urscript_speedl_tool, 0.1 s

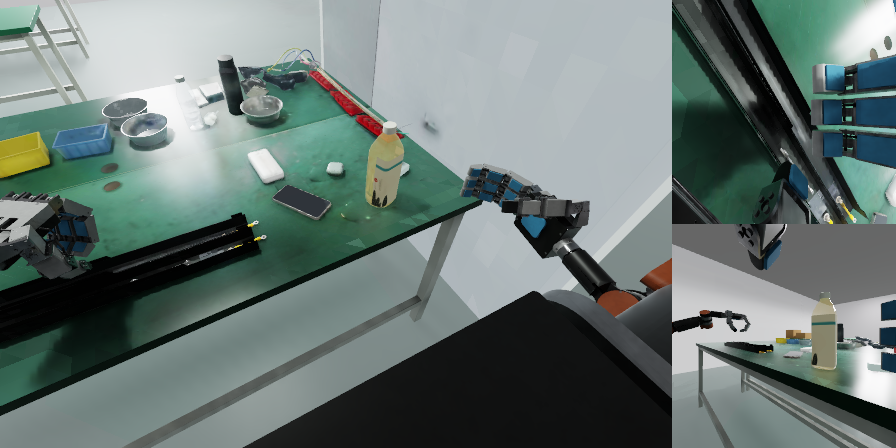R 340 474 508, -99 -7 -11, 13 -55 -82, 138, tips -101 -34 149, -161 -197 129, -132 -215 128, -104 -235 124. L -480 491 368, 4 100 2, -42 0 91, 16, tips -100 71 132, -89 99 124, -62 112 121, -35 125 114. Base. Head -26 47. Camera 616, 0 73 68, 100 0 0

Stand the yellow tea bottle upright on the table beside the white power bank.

speedl(in_tool([0.000, 0.000, 0.000, 0.00, 0.00, 0.00]), a=5) # right
rq_move(0) # right
set_thumb([0.000, 0.000, 0.000]) # right
set_index([0.000, 0.000, 0.000]) # right
set_middle([0.000, 0.000, 0.000]) # right
set_ring([0.000, 0.000, 0.000]) # right
speedl(in_tool([0.000, 0.000, 0.000, 0.00, 0.00, 0.00]), a=5) # left
rq_move(225) # left
set_thumb([0.000, 0.000, 0.000]) # left
set_index([0.000, 0.000, 0.000]) # left
set_middle([0.000, 0.000, 0.000]) # left
set_ring([0.000, 0.000, 0.000]) # left
set_base([0.048, 0.007, 0.03])
set_head([0.00, 0.00])
